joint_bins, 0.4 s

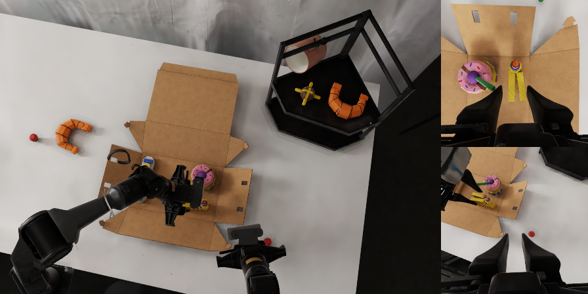R joints 23 52 -36 2 49 -3, 204 -216 157, 44 17 -88, 37 -93 0, 26. L joints -43 112 -78 -22 45 60, 290 -32 59, 2 -35 -94, -100 -4 0, 50. Camera 122 -165 1272, 27 6 -96, 21 -98 0

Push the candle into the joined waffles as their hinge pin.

126 128 128 131 129 125 70 128 128 128 128 128 128 126
